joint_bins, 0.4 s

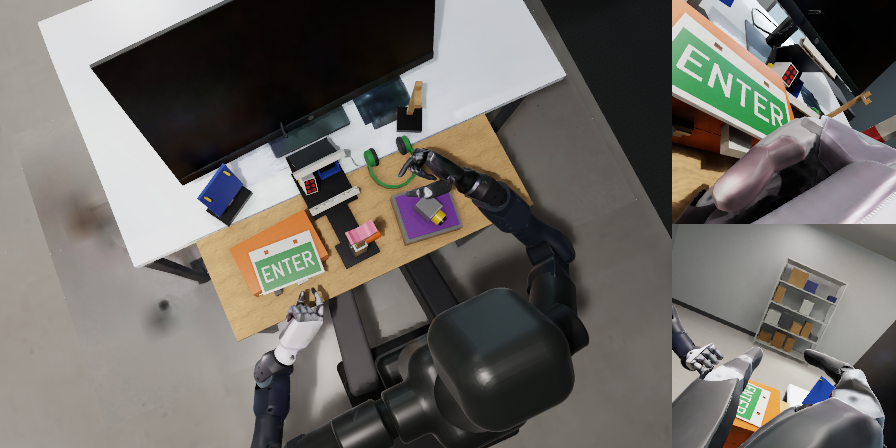R joints -25 -33 12 -22 35 5 5, 392 -95 339, -7 98 17, 92 0 39, 34, tips 16 90 172, 17 140 186, 0 92 117, -19 97 120, -36 104 117. L joints 7 46 -28 -8 99 15 62, 298 185 112, 85 -47 -21, -17 -64 75, 32, tips -3 92 164, -2 143 176, 10 97 113, 24 100 112, 41 104 109. Camera 177 167 1456, 18 -8 -98, -44 -90 0

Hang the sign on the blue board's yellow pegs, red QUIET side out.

128 128 129 128 128 128 127 87 128 128 128 128 128 128 128 128 128 128 128 128 128 128 128 141 82 149 138 114 114 137 78 128 128 128 128 128 128 128 128 128 128 128 128 128 128 128
